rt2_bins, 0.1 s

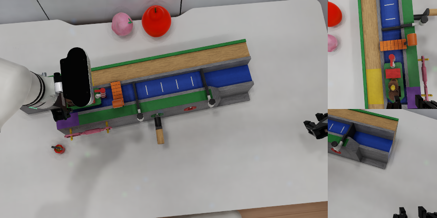R 291 -315 171, 32 14 -94, 41 -91 0, 28. L 398 242 190, 17 -4 -98, -99 -4 -17, 32. Camera 165 48 932, 25 -3 -97, -12 -99 0

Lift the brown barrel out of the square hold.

0 128 128 128 128 128 128 142 130 129 126 130 133 127 125
